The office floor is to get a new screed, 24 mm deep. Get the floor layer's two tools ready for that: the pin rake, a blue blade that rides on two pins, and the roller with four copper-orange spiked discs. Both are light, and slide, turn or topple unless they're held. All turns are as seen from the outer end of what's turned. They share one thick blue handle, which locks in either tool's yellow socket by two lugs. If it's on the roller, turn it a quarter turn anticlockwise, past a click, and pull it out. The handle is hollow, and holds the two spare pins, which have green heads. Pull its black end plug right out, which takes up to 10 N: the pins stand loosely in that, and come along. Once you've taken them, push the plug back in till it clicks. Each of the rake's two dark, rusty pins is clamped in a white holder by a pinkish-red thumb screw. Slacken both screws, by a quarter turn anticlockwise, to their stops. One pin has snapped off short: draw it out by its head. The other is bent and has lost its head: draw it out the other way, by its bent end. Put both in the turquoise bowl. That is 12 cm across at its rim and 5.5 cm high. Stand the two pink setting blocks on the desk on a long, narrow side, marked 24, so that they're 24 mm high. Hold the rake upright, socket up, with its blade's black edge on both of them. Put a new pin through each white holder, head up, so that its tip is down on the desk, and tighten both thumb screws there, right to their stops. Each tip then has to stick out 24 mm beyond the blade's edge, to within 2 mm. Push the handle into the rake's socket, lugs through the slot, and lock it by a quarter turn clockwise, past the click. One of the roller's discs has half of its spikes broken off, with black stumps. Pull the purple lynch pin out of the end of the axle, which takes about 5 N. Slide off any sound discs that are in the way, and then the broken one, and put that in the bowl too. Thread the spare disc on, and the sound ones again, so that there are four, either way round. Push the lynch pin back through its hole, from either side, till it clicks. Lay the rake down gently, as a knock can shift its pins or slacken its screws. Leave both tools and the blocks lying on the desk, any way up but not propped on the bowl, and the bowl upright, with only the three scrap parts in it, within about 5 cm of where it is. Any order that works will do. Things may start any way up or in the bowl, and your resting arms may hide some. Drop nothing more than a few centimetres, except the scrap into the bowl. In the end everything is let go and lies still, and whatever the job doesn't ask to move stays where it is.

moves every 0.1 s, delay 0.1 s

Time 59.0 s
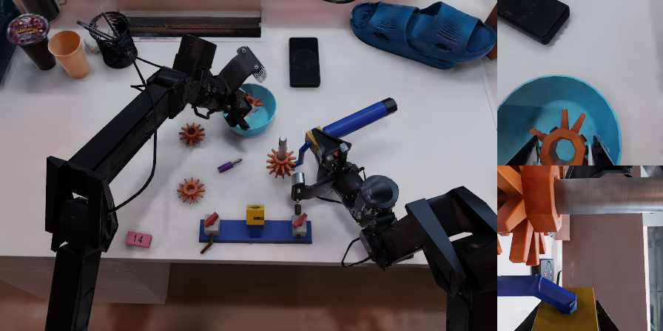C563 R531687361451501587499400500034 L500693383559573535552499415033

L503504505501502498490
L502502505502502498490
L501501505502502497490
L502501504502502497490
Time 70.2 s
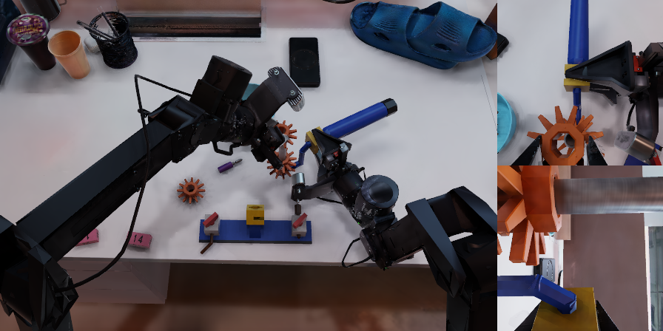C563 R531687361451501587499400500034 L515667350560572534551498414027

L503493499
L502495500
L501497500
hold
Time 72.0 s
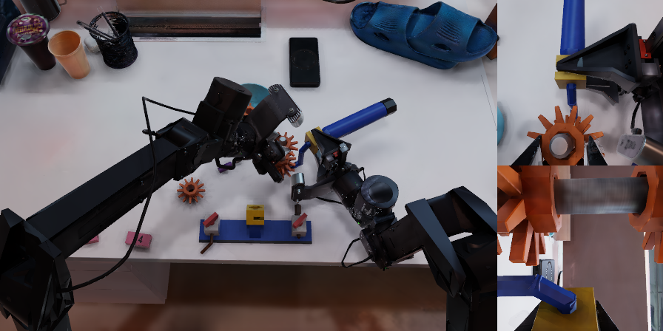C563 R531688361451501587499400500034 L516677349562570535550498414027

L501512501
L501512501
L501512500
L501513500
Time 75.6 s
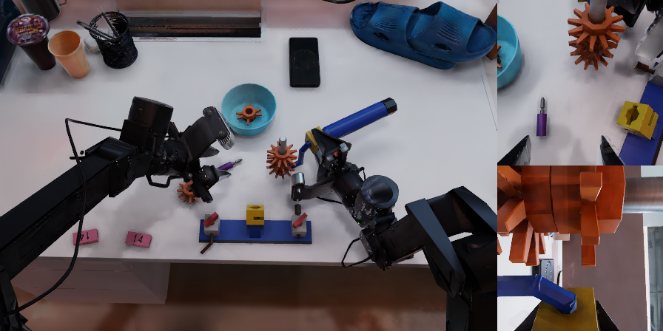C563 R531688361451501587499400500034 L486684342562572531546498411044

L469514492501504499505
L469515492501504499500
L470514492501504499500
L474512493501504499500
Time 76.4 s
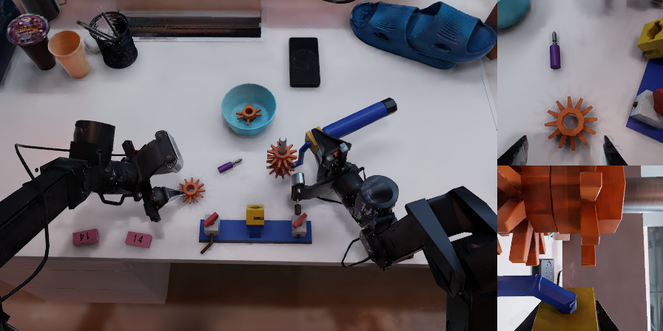C563 R531688361451501587499400500034 L465694338564572529541500409049

L502510498
L503509500
L504507500
L504506499
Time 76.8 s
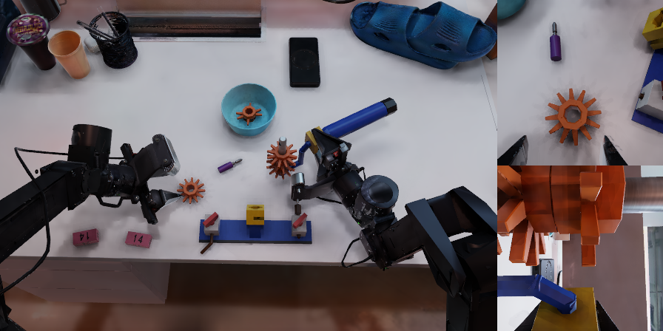C563 R531688361451501587499400500034 L464698338564571529541500409049

L504507499
L504507499
L504505499
L503502499
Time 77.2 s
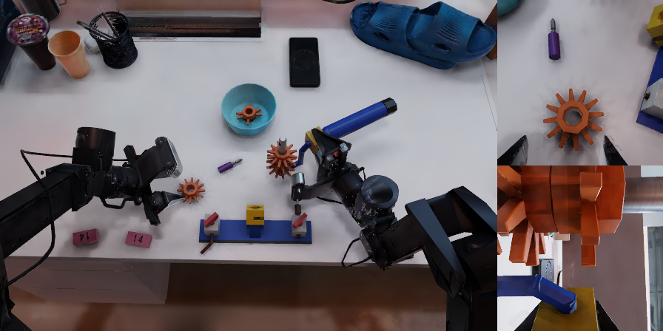C563 R531688361451501587499400500034 L465701339564571529540500408049

L502500499
L502500498
L502500498
L502500498
L502500498
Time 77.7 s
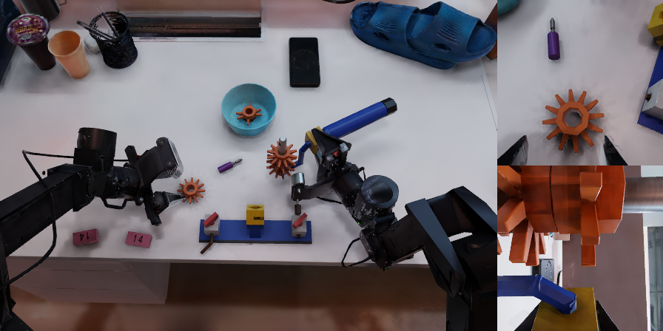C563 R531688361451501587499400500034 L465701339564571528540500408049

hold
hold
hold
hold
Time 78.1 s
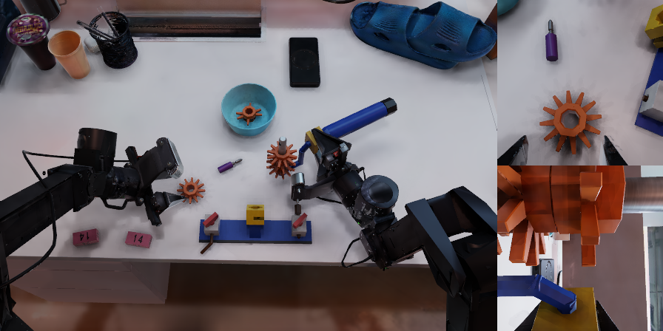C563 R531688361451501587499400500034 L466701339565571528540499408049

L505505501500507501496
L509510503500514501500
L512512503500514500495
L513512502500510500500
L509511501501505500500
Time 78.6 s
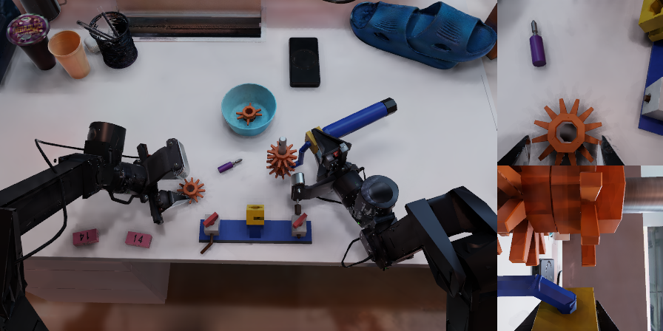C563 R531688361451501587499400500034 L469705340568571519529498404044

L504510501
L500505502
L499503501
L498502500500500501474
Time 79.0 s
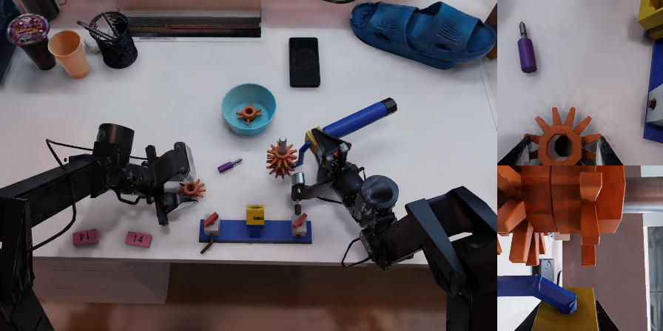C563 R531687361451501587499400500034 L471708340569570517526499403044

L498502500500500501474
L497503499499500501484
L497504499499499502491
L497504499499499502491
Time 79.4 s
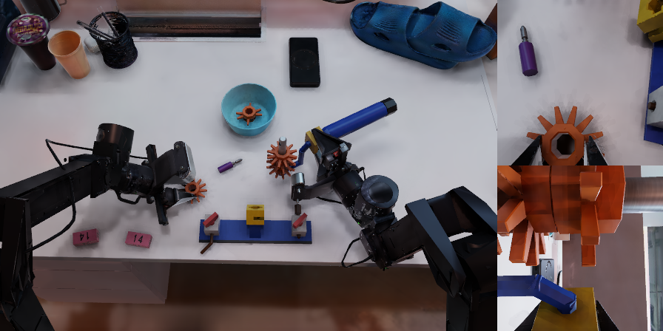C563 R531687361451501587499400500034 L471707340570569517525499403027

L497503499499499502491
L498486500
L499470500
L507453502500498500490
L518443505502498498490
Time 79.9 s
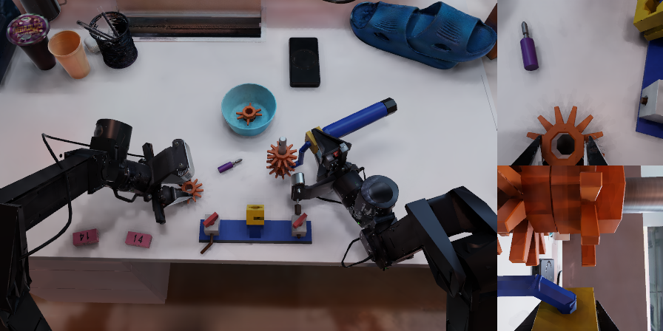C563 R531687361451501587499400500034 L470700340567573517527498404027

L524442505502497497490
L525443504501497497490
L527444505500496497490
L530445506500495497490
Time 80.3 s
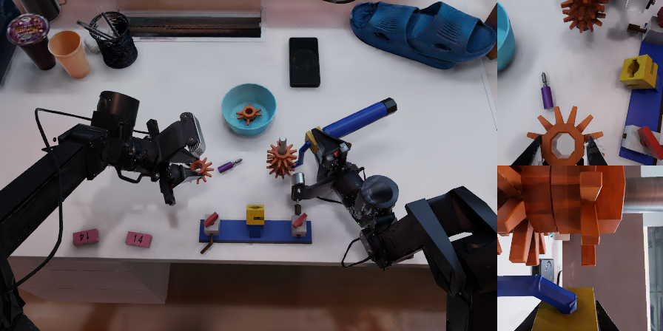C563 R531687361451501587499400500034 L479681342566572520530499405027

L537450507500494497490
L541454508501493497490
L542465508501492497490
L539476508500492497490
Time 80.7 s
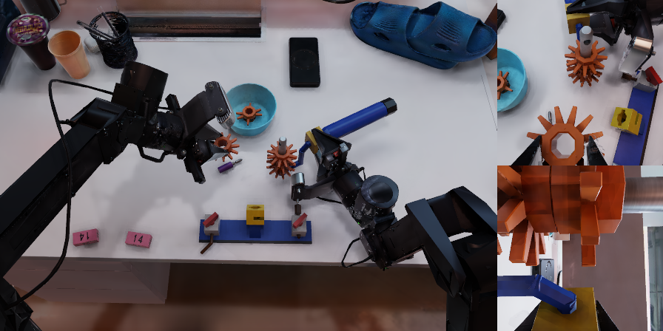C563 R531687361451501587499400500034 L493666344565572525537499407027

L535481509500493497490
L534482510501494497490
L532484509501494497490
L528488507501495497490
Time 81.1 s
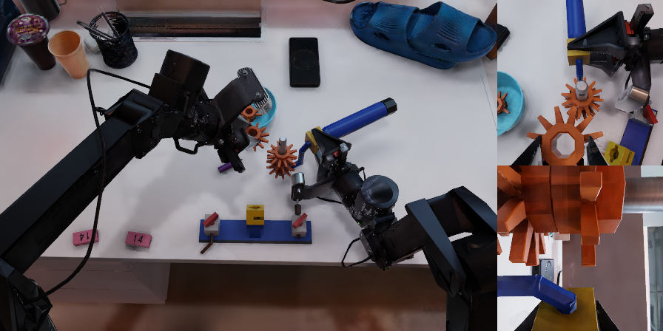C563 R531687361451501587499400500034 L505664347562573529544498410027

L523489506502496497490
L518488506502497496490
L515491506503498496490
L512494505503499496490
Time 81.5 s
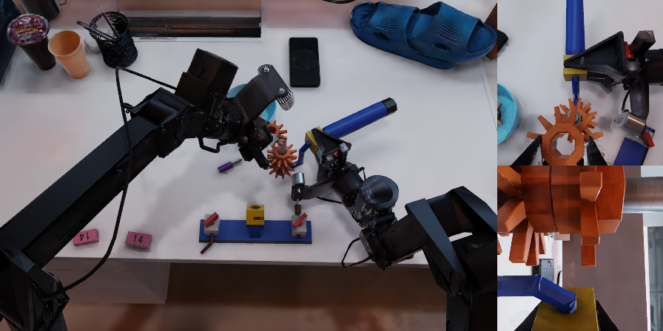C563 R531687361451501587499400500034 L511664348561573531548497412027

L511495505503499497490
L510496504502499497490
L510497503502500497490
L510495503503500496490
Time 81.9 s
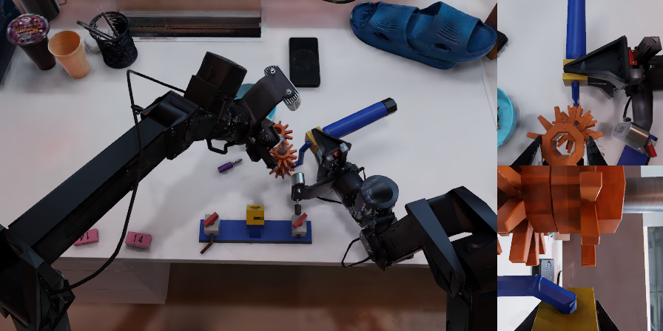C563 R531687361451501587499400500034 L513666349560573532550497413027

L510495503503500496490
L508494503502500497490
L506492503502500497490
L505491502502500497490
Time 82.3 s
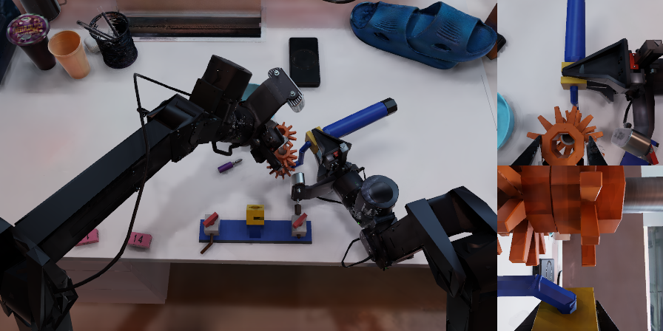C563 R531688361451501587499400500034 L514667349560573533550497413027

L504491501502500497490
L504491502502501497490
L504491502503501497490
L504492501502501497490
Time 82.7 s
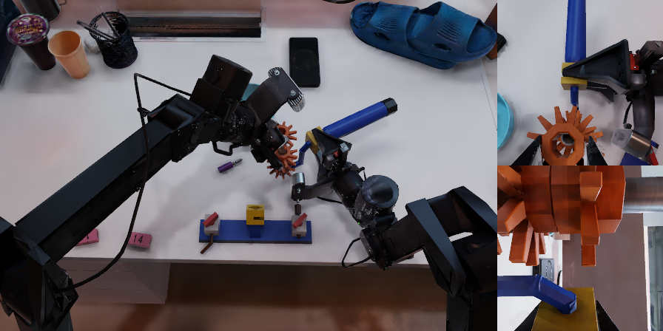C563 R531688361451501587499400500034 L515667349560573533550497414027

L503493500
L502495499
L502496499
L501496500
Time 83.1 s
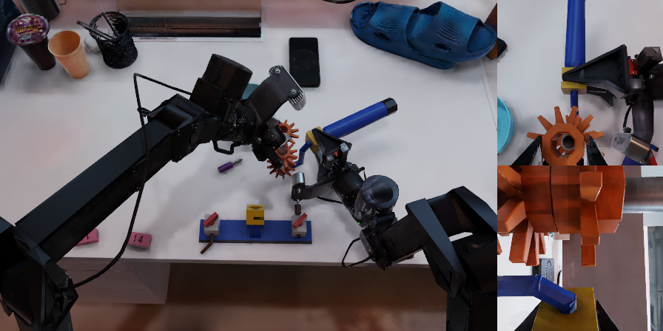C563 R531688361451501587499400500034 L515666349562571533550497413027

L500497500
L500497500
hold
hold
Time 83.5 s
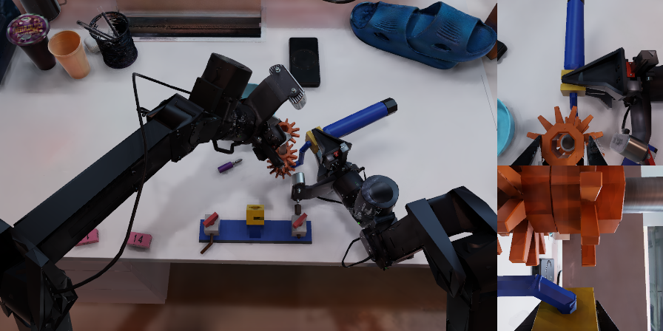C563 R531688361451501587499400500034 L516665349562571534550497413027

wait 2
L500505499
L500510499499500500490
L500514499
L500515499
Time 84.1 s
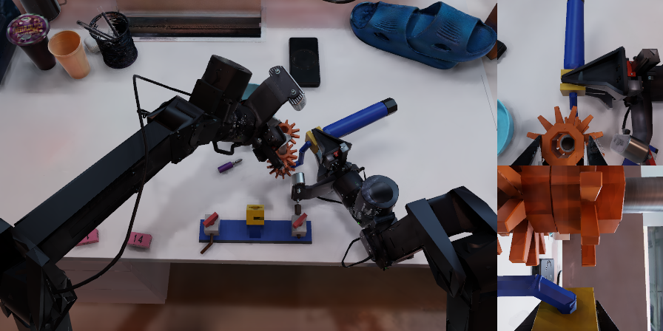C563 R531688361451501587499400500034 L516667349563571533550497413027

L500516500
L500517500
L501516500
L501514500
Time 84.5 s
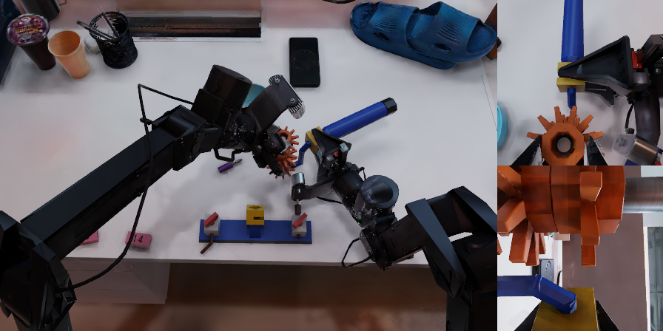C563 R531688361451501587499400500034 L516672349563571533550497413027

L500511501
L500511500
L500513500
L500515500
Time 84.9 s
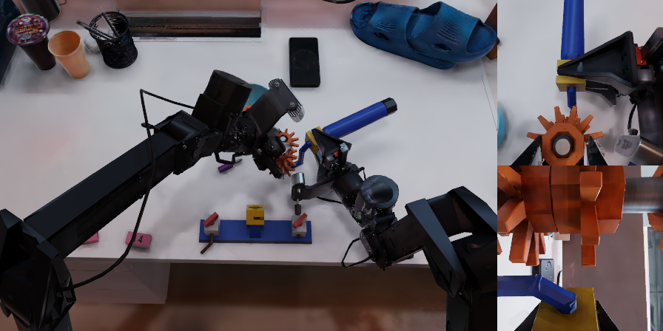C563 R531688361451501587499400500034 L516674349563570534550497413027

L500514500
L500511500
L500508500
L500507500
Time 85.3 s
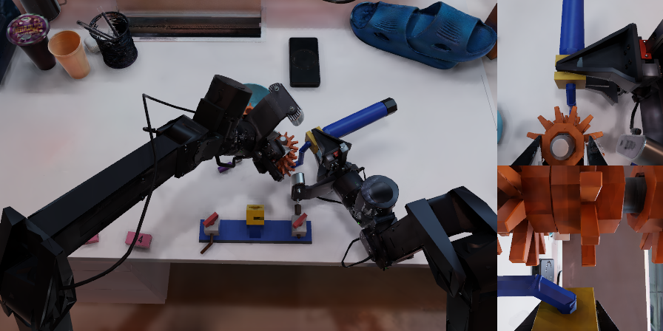C563 R531688361451501587499400500034 L516676349563570534550497413027

L500507500
L500506500
L500503500
hold
